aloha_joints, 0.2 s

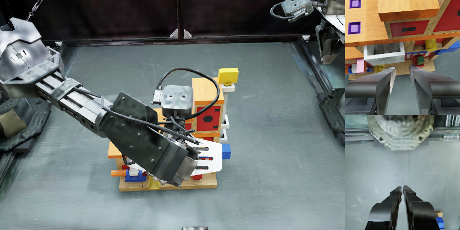R joints -1 -39 38 1 90 1, -2 -312 210, 0 0 -100, -100 2 0, 0. L joints -37 48 -45 34 108 -119, -205 14 123, 64 -5 -77, -7 -100 1, 18. Camera -562 8 586, 72 3 -70, 1 -100 -3
[-0.641, 0.837, -0.786, 0.596, 1.883, -2.070, 0.30, -0.016, -0.685, 0.659, 0.011, 1.574, 0.017, 0.00]

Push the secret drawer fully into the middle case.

[-0.631, 0.818, -0.742, 0.595, 1.855, -2.078, 0.30, -0.016, -0.685, 0.659, 0.011, 1.574, 0.017, 0.00]
